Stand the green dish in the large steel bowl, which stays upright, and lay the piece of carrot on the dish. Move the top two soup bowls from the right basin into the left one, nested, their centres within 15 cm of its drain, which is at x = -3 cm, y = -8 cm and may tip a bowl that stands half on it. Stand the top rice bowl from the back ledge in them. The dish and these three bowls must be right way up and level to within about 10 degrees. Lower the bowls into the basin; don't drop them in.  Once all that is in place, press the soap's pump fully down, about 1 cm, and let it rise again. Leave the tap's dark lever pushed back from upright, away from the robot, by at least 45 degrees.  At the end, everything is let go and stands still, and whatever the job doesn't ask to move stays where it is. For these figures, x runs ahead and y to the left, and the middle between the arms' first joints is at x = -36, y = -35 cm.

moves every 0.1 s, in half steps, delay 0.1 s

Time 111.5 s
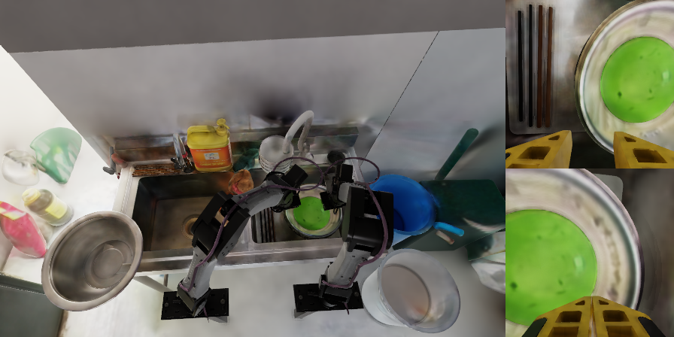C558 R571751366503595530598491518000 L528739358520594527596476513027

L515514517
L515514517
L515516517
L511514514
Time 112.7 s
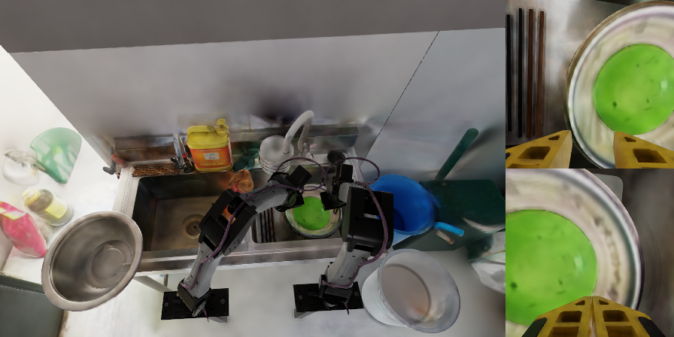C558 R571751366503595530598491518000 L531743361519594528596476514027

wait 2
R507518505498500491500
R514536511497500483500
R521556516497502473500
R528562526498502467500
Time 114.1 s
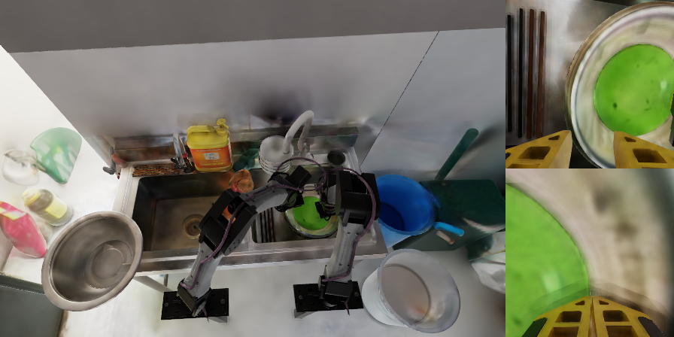C558 R575772365523595522594473520000 L531743361519594529596476514027

R488536479488502508500
R483542474488502512500
R477548471486504518500
R472550466486504522500
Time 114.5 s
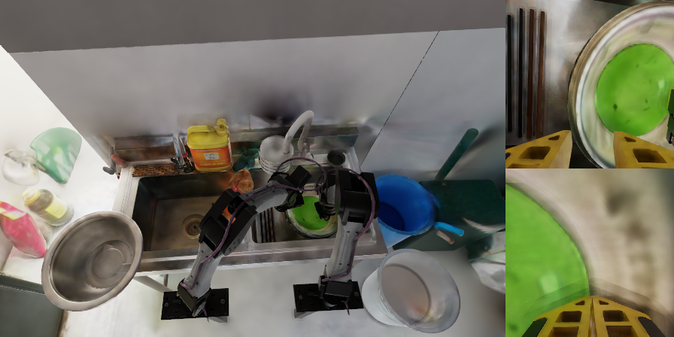C558 R575774365522595521594474520000 L531743361519594529596476514027

R466552463483504523500
R500500500500500500500
R500500500
R504496499
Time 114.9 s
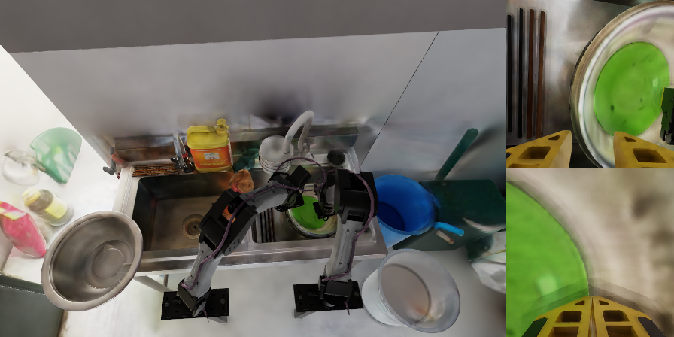C558 R573775365518596521595478520000 L531743361519594529596476514027

R505496497
R507500495
R507500495
R500518480491506504500
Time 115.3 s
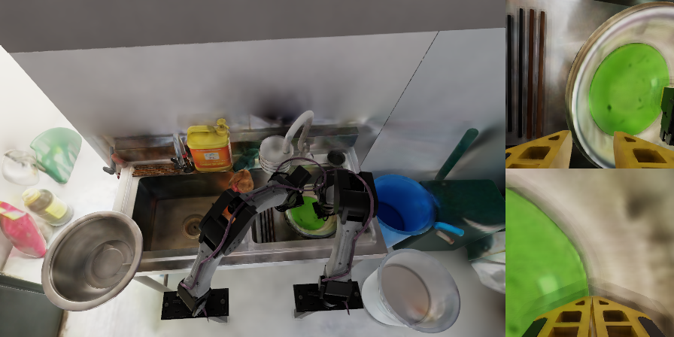C558 R572775366518596522595478521000 L531743361519594529596476514027

R495538464486508511500
R489544461483508515500
R487548459482510519500
R487546461482510519500
R486546459482510521500
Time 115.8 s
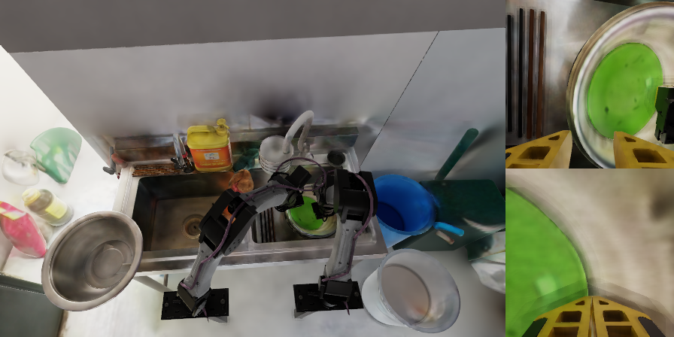C558 R570777365512597521597484520000 L531743361519594529596476514027

R483544462481508523500
R482544464481508525500
R500500500500500500500
R500500500500500500500
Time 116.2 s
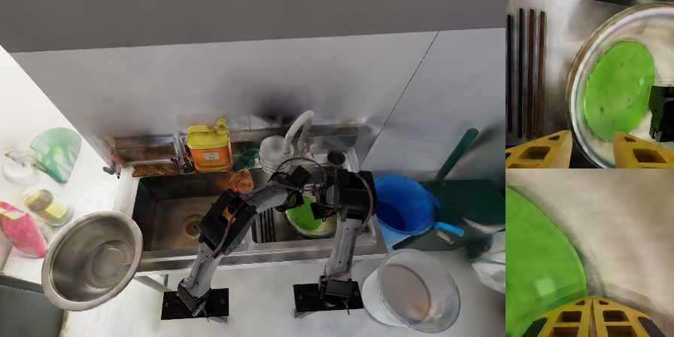C558 R567778365504598520598492520000 L531743361519594529596476514027

R517494497
R517492497
R515494497
R505506487493504507500
R494520477486508518500
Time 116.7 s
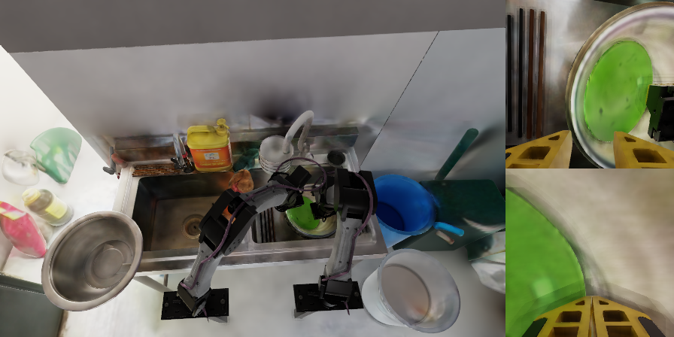C558 R567779365503598520598493520000 L531743361519594529596476514027

R479522474485506528500
R465522469482504531500
R455518467482502531500
R451514468484502532500
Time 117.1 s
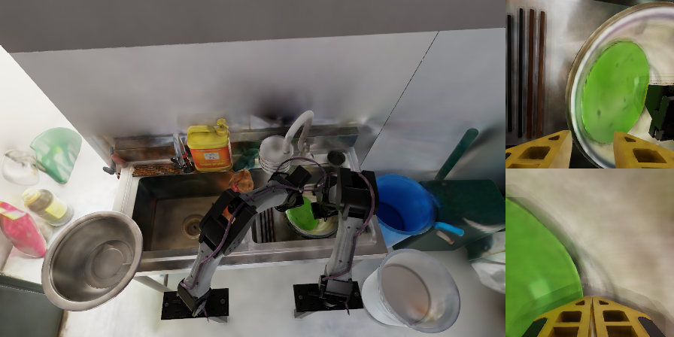C558 R566779365494598519598502518000 L531743361519594529596476514027

R449514468484500530500
R445514467485500528500
R443514467485500528500
R443512467485500528500
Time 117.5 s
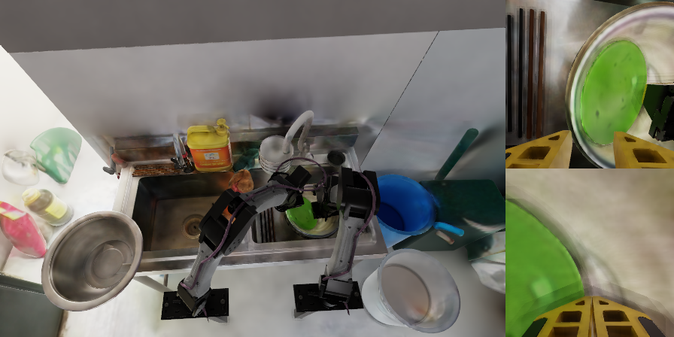C558 R564779365489597519598508516000 L531743361519594529596476514027

R445512467485498526500
R443512467485498526500
R443510467483496525500
R441510466483496525500
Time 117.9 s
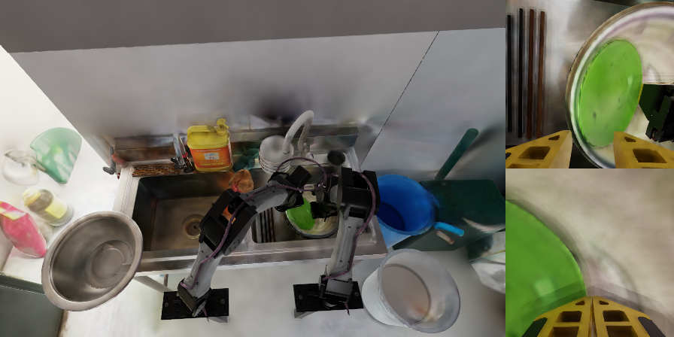C558 R562779365483597519598514515000 L531743361519594529596476514027

R445510467483496523500
R455510469486496520500
R461510470487498516500
R465510471487498514500
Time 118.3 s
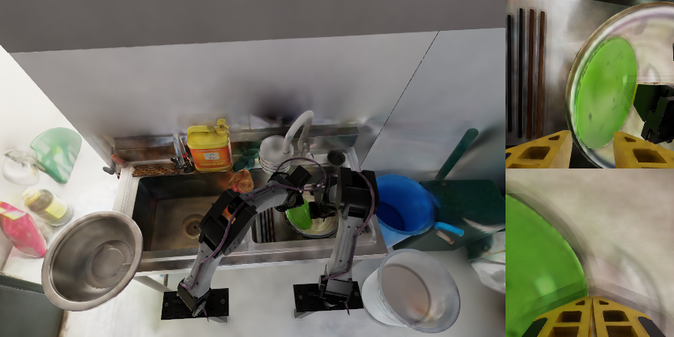C558 R559779365478596518597519515000 L531743361519594529596476514027

R467510471485498513500
R467510471486496511500
R471510472488496512500
R475510473488496510500
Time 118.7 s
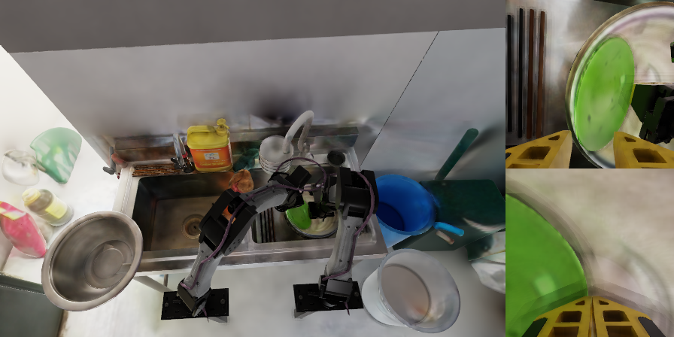C558 R558779364477596517597521515000 L531743361519594529596476514027

R477510473488498508500
R479510474488498508500
R479510474488498508500
R479510474488498508500
R479510474488498508500 L496510497496506497500
R479510474489498506500 L492522498497512493500
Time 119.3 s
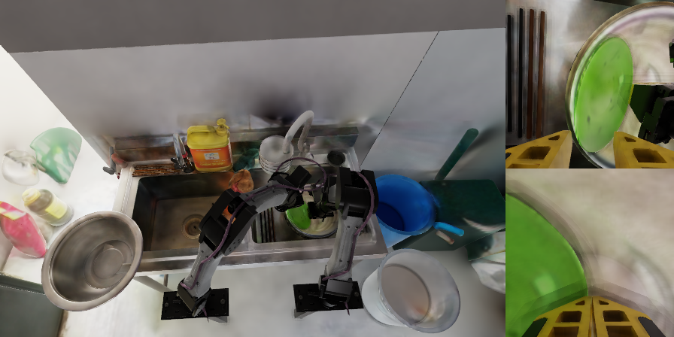C558 R557779364476595517596522515000 L531743361519594529596476514027

R481510474489498506500 L491536496496518489500
R481510474489498506500 L481548492494520489500
R481510474489498506500 L484548497494516491500
R481510474489498506500 L496542499498514491500
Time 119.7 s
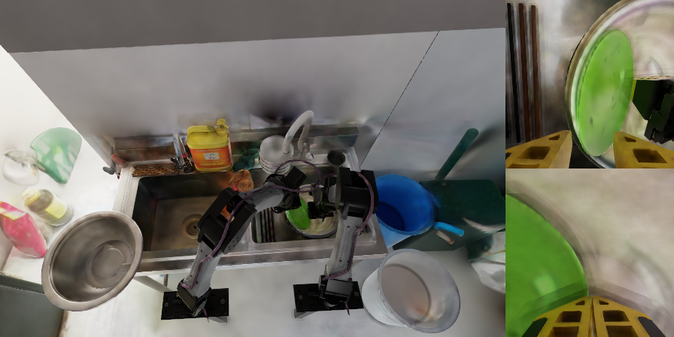C558 R557779364475595517596522515000 L530748361526593524596472508027

R481510474489498506500 L502528498499510494500
R481510474489496506500 L503526496499508496500
R481510474489496506500 L500524498
R481510474489498506500 L498528500
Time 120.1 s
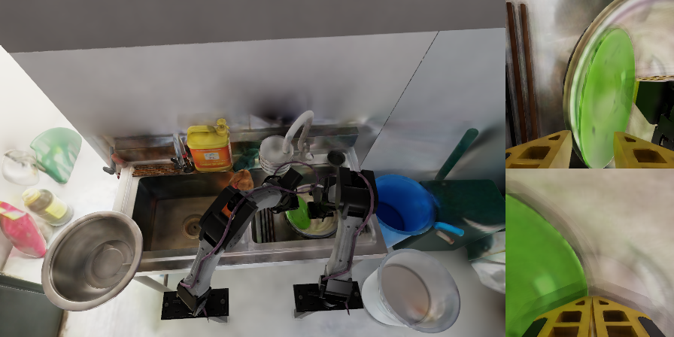C558 R557779364475595517596522515000 L531751362529593524595469504027

R481510474489498506500 L498528500
R481510474489498506500 L498526500
R481510474489498506500 L500522502
R483510474489498506500 L500516502
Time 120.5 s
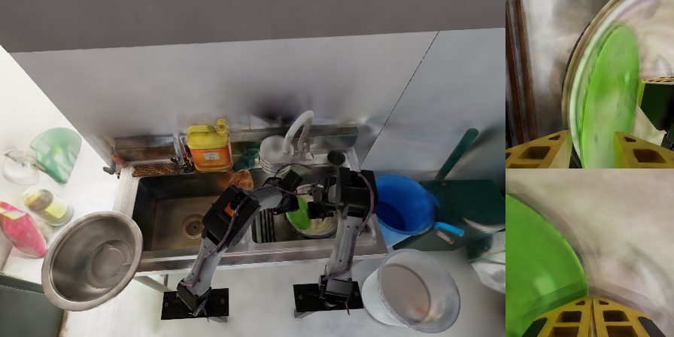C558 R557779364475595517596522515000 L531755362529593523595469504027

R483510474489498506500 L500510502
R483510474489498506500 L500504502
R483510474489498506500
R483510474489498506500
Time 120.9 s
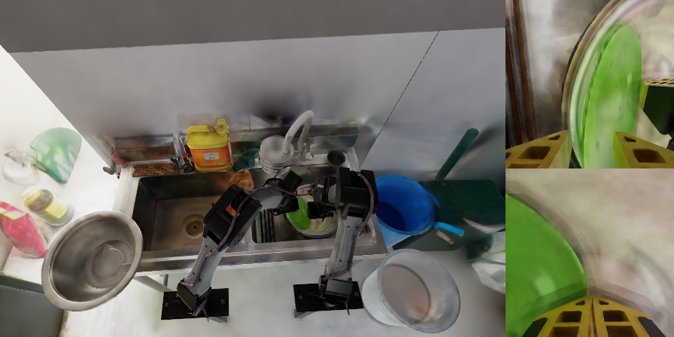C558 R557779364475595517596522515000 L531756362529593523595469504027

R483510474489498506500
R483510474489498506500
R483510474489498506500
R484510475489498506500 L496502499
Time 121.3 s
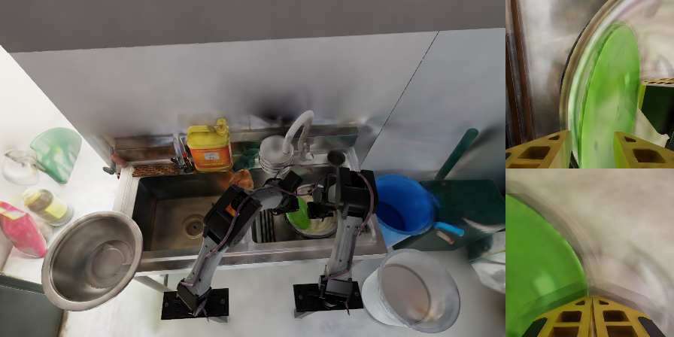C558 R557779364475595517596522515000 L532756362530593523595469503027

R484510475489498506500 L496502499
R484510475489498506500 L496504499
R484510477489498506500 L496504497
R484510475489498504500 L498502498
R486510477489498504500 L498502498
R486510477489498504500 L498504498
R486510475489498504500 L498502498
R486510477489498504500 L498502498
R486510477489498504500
R486510477489498504500
R486510475489498504500
R486510475489498504500
R486510475489498504500
R486510477489498504500
R486510475489498504500
R486510475489498504500
R486510477489498504500 L498502498500500500474
R486510477489498504500 L498500498500500500474
